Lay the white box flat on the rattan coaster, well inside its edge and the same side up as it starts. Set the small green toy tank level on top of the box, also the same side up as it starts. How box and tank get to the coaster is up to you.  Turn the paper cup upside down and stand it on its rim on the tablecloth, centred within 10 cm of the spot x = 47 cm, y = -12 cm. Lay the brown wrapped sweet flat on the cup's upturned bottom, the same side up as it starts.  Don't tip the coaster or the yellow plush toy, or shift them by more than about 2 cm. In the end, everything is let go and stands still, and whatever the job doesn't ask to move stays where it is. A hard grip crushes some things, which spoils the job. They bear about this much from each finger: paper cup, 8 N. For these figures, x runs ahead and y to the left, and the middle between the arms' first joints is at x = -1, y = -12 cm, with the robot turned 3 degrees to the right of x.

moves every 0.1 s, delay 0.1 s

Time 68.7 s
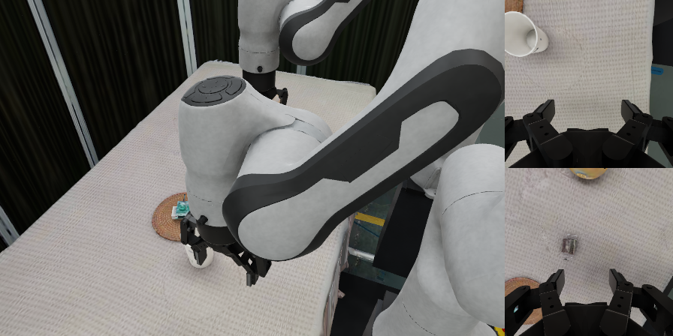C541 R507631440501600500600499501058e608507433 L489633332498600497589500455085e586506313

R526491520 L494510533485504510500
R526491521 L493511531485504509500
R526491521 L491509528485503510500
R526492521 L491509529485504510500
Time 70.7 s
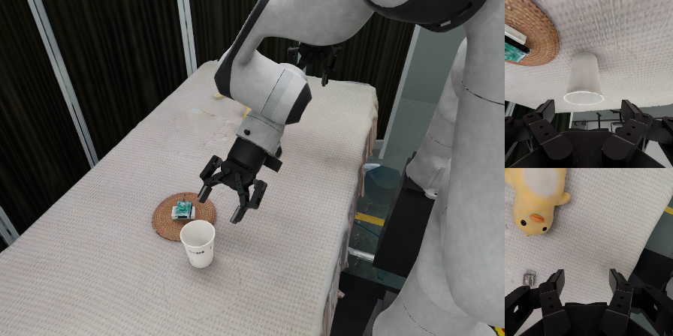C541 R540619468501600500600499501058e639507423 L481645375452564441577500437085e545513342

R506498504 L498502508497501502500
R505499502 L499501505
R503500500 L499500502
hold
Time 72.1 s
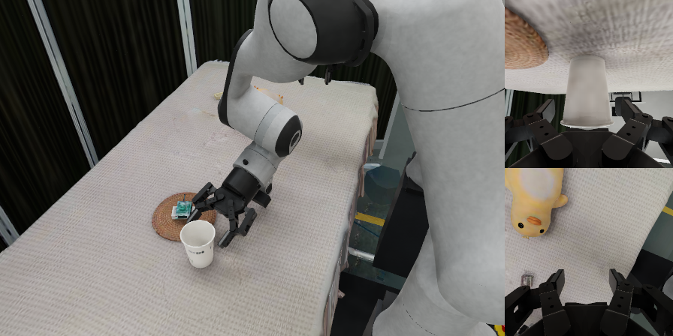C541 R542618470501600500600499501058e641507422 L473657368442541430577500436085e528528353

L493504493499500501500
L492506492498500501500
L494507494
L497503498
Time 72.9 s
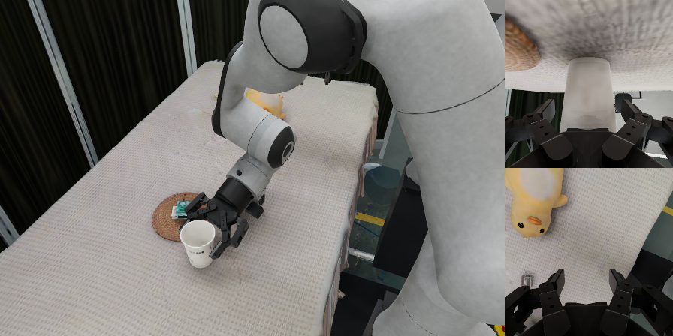C541 R542618470501600500600499501058e641507422 L469660364441538429577500436085e526530354

L496503497
L498502499
hold
hold
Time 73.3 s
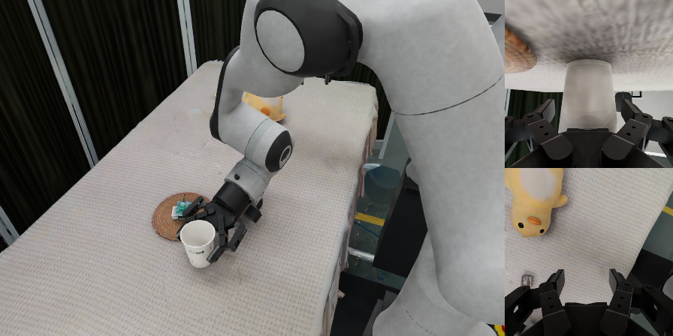C541 R542618470501600500600499501058e641507422 L468661363441537429577500436085e525531354

hold
L500500500500500500474
L500500500500500500474
L500500500500500500478
L500500500500500500487
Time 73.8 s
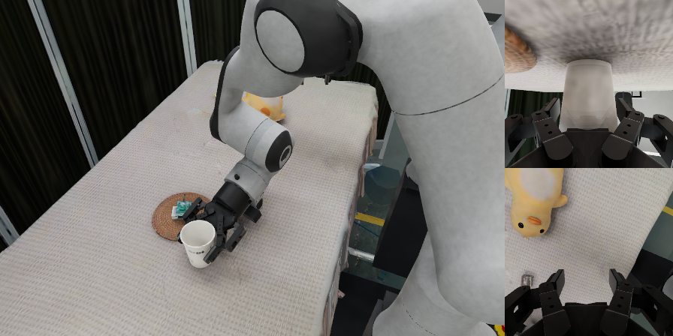C541 R542618470501600500600499501058e641507422 L468661363441537429577500436068e525531354

hold
hold
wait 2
L500492500502500499500
L500483501504500498500
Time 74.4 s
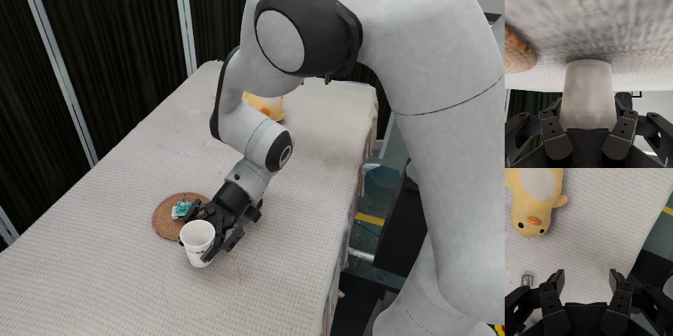C541 R542618470501600500600499501058e641507422 L468661363440537429577500436059e526530353

L502474501508500495500
L503473500510499494500
L503476500510499494500
L503478501509499494500
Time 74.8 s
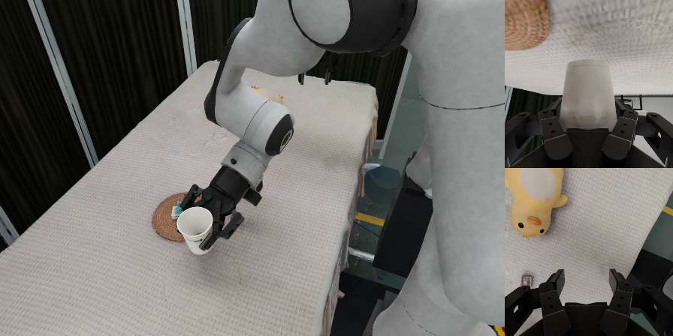C541 R542618470501600500600499501058e641507422 L468651364443549434577504437059e534521347

L504488501505500496500
L503496499
L503504499
hold
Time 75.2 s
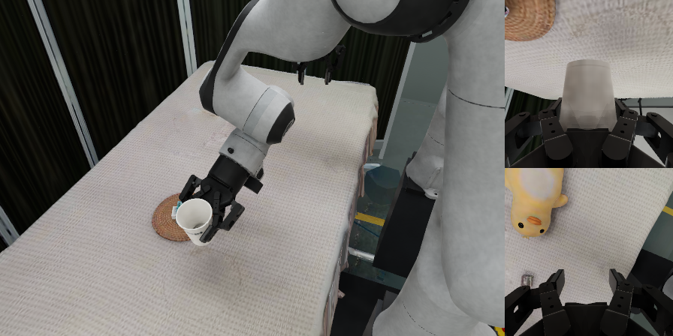C541 R542618470501600500600499501058e641507422 L469647364446555437578504437059e540516342

L498498500
hold
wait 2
L503490505507499497500
L505481510513499493500
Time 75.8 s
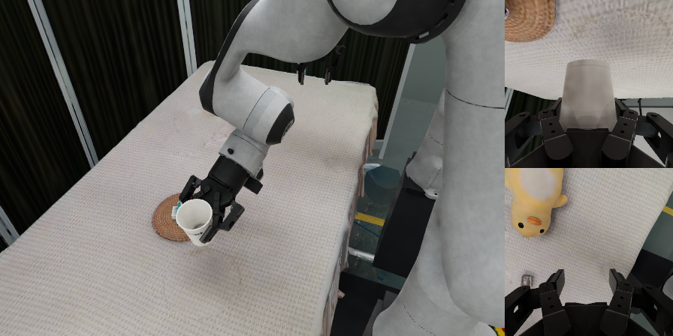C541 R542618470501600500600499501058e641507422 L469647365446556437578505437059e541515341

L507475512517499491500
L508479511516499491500
L510489514516499490500
L509489515517499490500
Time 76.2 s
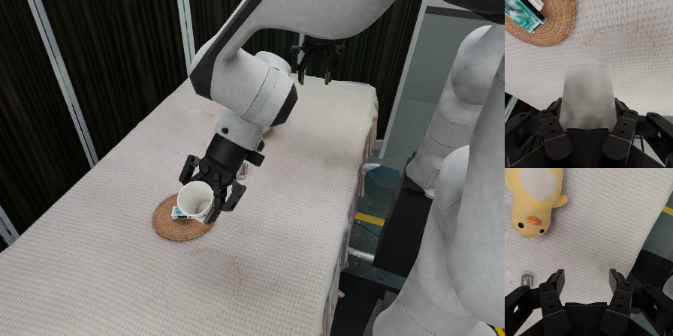C541 R542618470501600500600499501058e641507422 L472638370455575452579510440059e555509334

L509492515517499491500
L509494515517499491500
L510498517517499490500
L509498518517499490500
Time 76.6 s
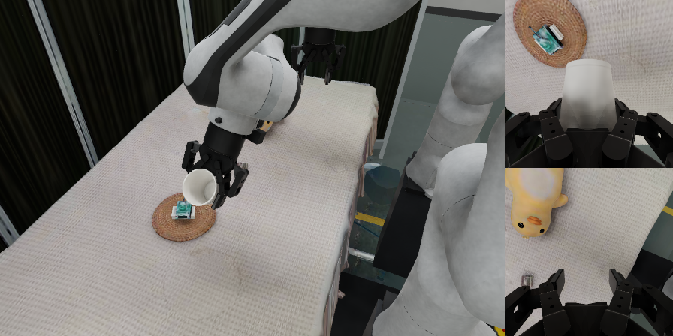C541 R542618470501600500600499501058e641507422 L475635377466590472582514444059e563507331

L510499517517499491500
L510499518517499491500
L510499518517499491500
L509499518517499490500
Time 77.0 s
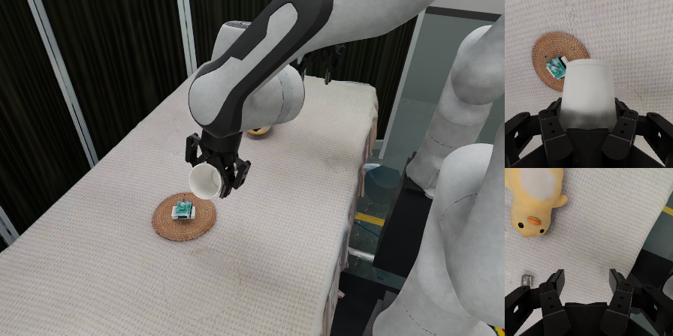C541 R542618470501600500600499501058e641507422 L479634385480598498585516450059e566506329

L510500519517499491500
L509501519517499491500
L509502519517499491500
L508502519518499491500
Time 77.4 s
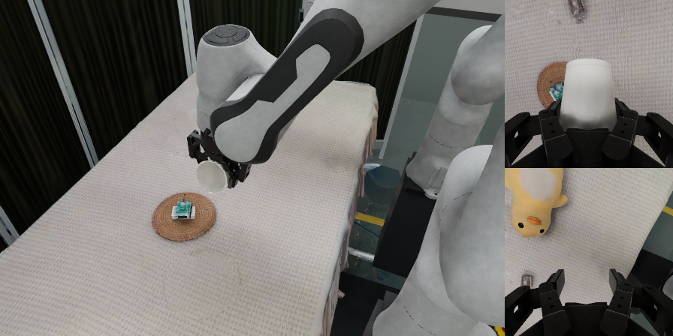C541 R542618470501600500600499501058e641507422 L482634392491598518588516455059e566506328

L507502519518499491500
L507502519518499491500
L507503519518499491500
L507503519518499491500
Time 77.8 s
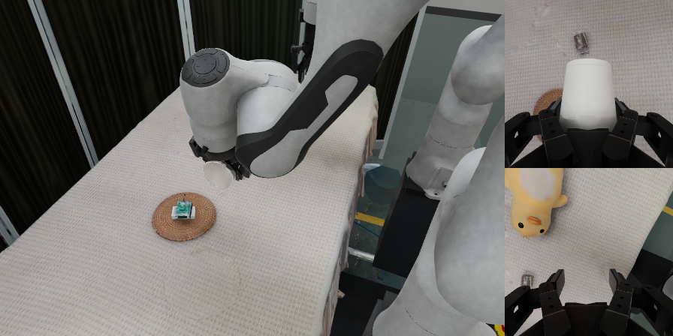C541 R542618470501600500600499501058e641507422 L486635399504591542591515461059e562506329

L507504519517499491500
L505504519517499492500
L505505518517499492500
L506505517518499492500
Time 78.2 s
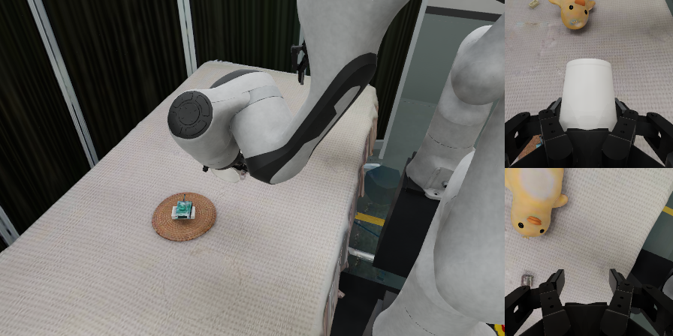C541 R542618470501600500600499501058e641507422 L490637406514576563593512465059e556508331

L505506517518499492500
L505507518517498492500
L505512517517498491500
L505514517517499491500
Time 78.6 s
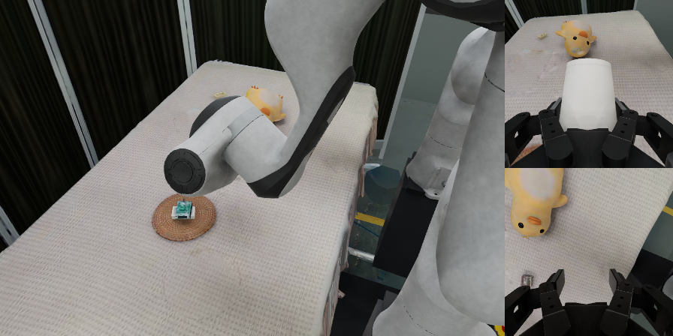C541 R542618470501600500600499501058e641507422 L493639413521556580595508469060e546512335

L504521516517499492500
L503525516516498493500
L503528515514498493500
L503528513513499493500
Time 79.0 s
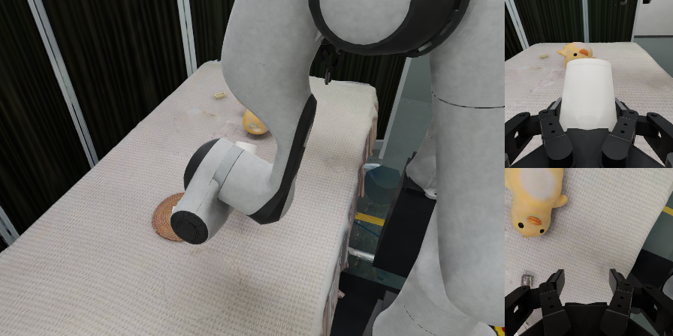C541 R542618470501600500600499501058e641507422 L496648420525532591596503472060e530521340

L499515508508499497500
L498512504504499499500
L499511503
L499518501
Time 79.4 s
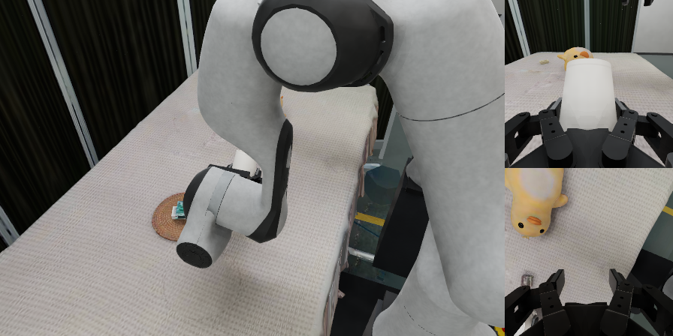C541 R542618470501600500600499501058e641507422 L497655422526522594596501473060e519530342

L498519499
L497509499
L497505496
L497505494
